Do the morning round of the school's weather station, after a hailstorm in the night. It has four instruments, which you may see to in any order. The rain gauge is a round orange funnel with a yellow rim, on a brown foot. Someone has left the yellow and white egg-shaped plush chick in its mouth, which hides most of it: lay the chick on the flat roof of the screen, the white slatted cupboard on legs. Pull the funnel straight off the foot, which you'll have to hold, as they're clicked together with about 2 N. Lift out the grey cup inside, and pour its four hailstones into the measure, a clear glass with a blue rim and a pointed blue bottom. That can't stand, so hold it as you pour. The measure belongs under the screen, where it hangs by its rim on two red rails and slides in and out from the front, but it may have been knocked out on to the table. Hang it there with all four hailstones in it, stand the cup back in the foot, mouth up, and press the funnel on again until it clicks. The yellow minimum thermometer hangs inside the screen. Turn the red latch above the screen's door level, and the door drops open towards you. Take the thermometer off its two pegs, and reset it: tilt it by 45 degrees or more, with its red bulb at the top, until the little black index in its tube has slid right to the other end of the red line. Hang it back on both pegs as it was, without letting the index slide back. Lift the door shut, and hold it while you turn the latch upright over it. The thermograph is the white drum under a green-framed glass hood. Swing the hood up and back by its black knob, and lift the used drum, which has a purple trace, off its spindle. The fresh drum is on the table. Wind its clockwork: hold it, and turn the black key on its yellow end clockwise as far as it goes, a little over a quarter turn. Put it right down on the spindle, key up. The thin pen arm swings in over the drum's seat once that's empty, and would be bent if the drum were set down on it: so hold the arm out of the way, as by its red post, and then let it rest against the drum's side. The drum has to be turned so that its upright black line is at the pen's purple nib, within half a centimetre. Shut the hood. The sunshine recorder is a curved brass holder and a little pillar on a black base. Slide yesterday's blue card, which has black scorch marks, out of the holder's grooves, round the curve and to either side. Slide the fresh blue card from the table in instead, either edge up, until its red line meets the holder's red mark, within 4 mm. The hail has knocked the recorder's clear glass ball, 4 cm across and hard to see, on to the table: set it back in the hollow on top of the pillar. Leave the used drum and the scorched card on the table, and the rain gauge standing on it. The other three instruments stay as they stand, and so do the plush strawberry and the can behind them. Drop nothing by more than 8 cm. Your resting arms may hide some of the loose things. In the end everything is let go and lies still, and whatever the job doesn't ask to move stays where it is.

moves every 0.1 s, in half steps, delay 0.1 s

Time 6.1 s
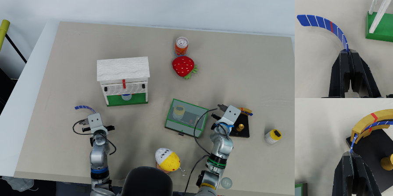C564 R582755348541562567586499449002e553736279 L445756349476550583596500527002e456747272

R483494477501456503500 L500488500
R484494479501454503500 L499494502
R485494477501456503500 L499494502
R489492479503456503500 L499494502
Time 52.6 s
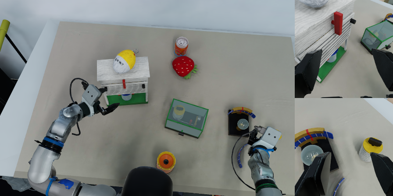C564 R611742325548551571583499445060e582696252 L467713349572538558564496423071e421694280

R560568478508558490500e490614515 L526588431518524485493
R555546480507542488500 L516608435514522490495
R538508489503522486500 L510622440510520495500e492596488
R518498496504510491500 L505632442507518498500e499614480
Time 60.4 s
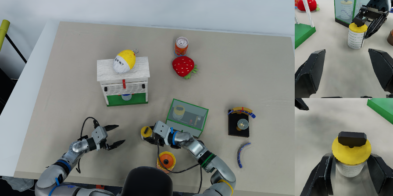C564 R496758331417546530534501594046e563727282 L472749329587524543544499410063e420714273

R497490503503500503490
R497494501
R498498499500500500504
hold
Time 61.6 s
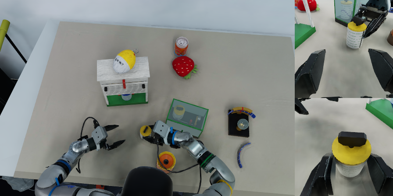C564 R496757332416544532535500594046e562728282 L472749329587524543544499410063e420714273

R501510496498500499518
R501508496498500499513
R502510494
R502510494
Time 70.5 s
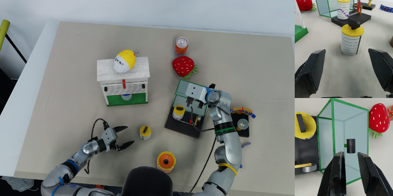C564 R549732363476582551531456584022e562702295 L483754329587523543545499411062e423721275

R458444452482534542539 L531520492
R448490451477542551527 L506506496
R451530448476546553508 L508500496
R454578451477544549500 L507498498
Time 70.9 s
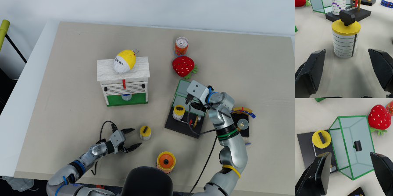C564 R544727356469581549555473579060e565702293 L488758328587525543545500411062e425725276

R455600455481540546500 L507498498
R468582471489528534500 L505496498
R482552485496520522500 L503498499
R493518497500510511500
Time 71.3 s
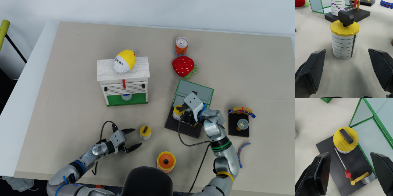C564 R537743349461579547575497567061e564716289 L489757328587525543544499410062e425725276

R493506497500504506500
R496500499
R495502496
R493502495
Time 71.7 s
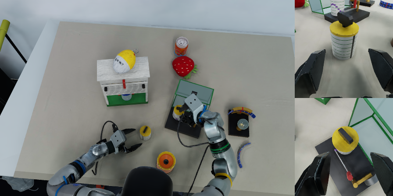C564 R537745349461578549577498564061e563719288 L489757328587525542544499410062e425725276

R495502496
R497502497
R497502497
hold
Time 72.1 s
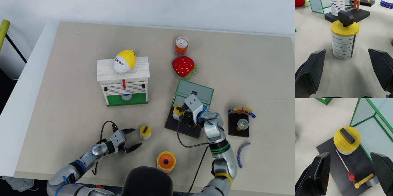C564 R536745348460578549577499564061e563719288 L489757328587525543544499410062e425725276

hold
hold
hold
R497506503 L509502505501498498500
R493510506 L515504510501496498500
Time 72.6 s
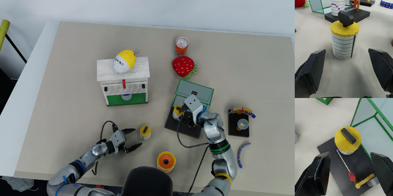C564 R536745348460577549577500564061e563719288 L489757328587524543544499410062e426725276

R486520514 L530510518500494500500
R484528520 L536518524500494504500
R483536523501502496500 L533518521
R488536526504502495500 L524518515
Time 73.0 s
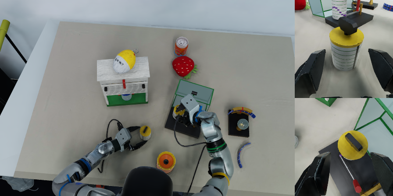C564 R532748350458577548576502564061e560721289 L495758331586523545546500411062e429728278

R492528522 L511512506
R496522516 L506508502
R501512509500502496478 L500504500500498500460
R502504505501500496478 L500502500500498500460
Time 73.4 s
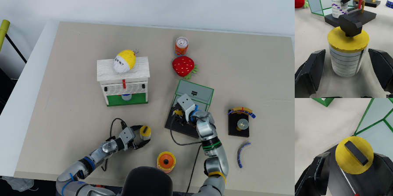C564 R530753353458577549577501564057e557722290 L497760332586524545547500412056e431730280

R505502504501500496487 L500500500500500500460
R499500502501498496494 L500500500500500500460
R499500502501498496494 L500500500500500500460
R499500502501498496494 L500500500500500500460
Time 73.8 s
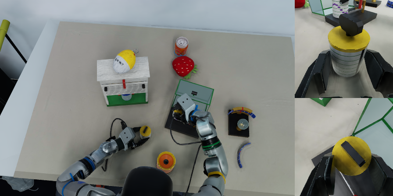C564 R531753354459577550578500563046e557722290 L497760333586524546547500412045e431730280

R499500502501500498504
hold
hold
hold
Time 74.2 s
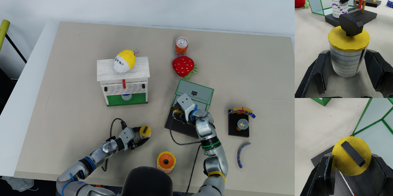C564 R531753354460577550577499564046e557722291 L497760333586524546547500412045e431730280

R500496500 L500490500
R500492500 L500478500
R500476500 L503458503507502505490
R500462500 L508438512514502507490
R499442502 L521442525533506521490
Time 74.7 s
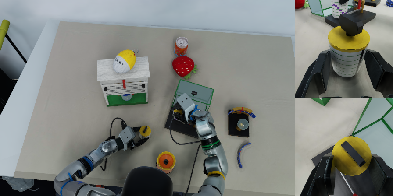C564 R531752354461578549578499563046e557721291 L497757332585526545546503411045e430728281

R500432500 L530454533546508532490
R503426499 L533470536557510543490
R503426497 L532476533558510545490
R543446471499504502500 L532478535558510545490
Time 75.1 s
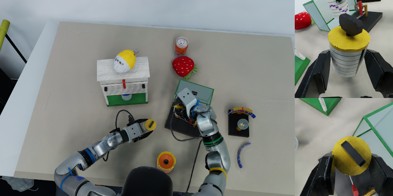C564 R531741354461577550578498563046e559716293 L502749338582530548538534414045e431724287

R577468441499506502500 L531476537558510545490
R605490424501510503500 L530474539558510545490
R602498421502508505500 L530474539558510545490
R602514423504508506500 L525478531547508535490
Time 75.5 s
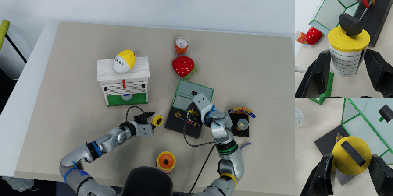C564 R546738344465579550581499559046e568714285 L507746344577535553518569429045e435721293

R601520429507508505500 L517484523535506526490
R597534434509506504500 L507490515520502514490
R597540440510508502500 L504490512511502506490
R572538461510504502500 L502490507506500500490
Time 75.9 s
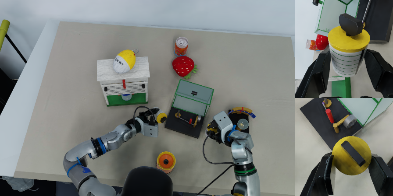C564 R564747329467580550584501554046e577718267 L510745347574537557504581442045e438720296

R552532481510504502500 L504486508
R530526499511502500500 L504484506505500498490
R520532499505502498500 L504486506
R512524502 L502488505
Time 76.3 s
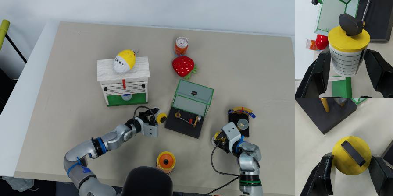C564 R570755325466577553585502553046e578720258 L510745348574537557503582443045e438720297

R513520500 L502490505
R510512497 L501492503
R510504495 L501494503
R510502495501504498518
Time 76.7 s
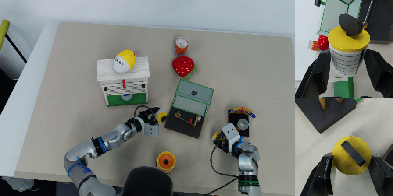C564 R571758326466577554585500553046e577722258 L510743348574535557504583444045e438720297

R508502495500504500518
R508500495500504500513
R510498497
R508498496
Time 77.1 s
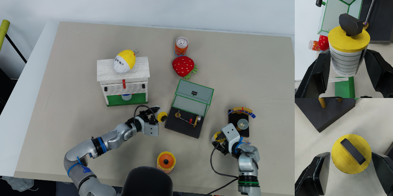C564 R571758325466577554585500552063e577722258 L510743348574535557504583444045e438720297

R504498500
R504500500
R503500499
hold
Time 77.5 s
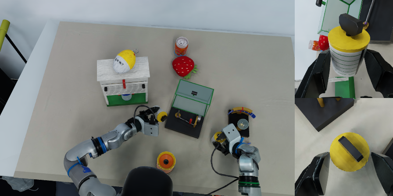C564 R572758325467577555586500552063e577722257 L510743348574535557504583444045e438719297

hold
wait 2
R502490494
R507482488
R514462475
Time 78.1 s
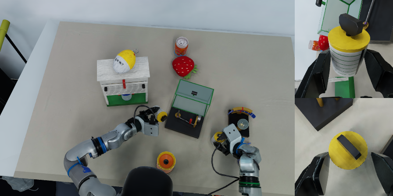C564 R573757325468577555586499551063e577721257 L510743348574535557504583444046e438719297

R517448466
R499440474509486493500
R476438489519474488500
R448442508530458477462
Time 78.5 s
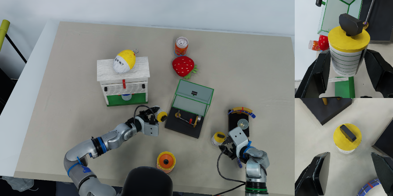C564 R575750319468577555584496554063e579717252 L510743348574535557504583444046e438719297

R434444518537452471462
R425452523540446468475
R430458523541448464493
R428466522539446463500
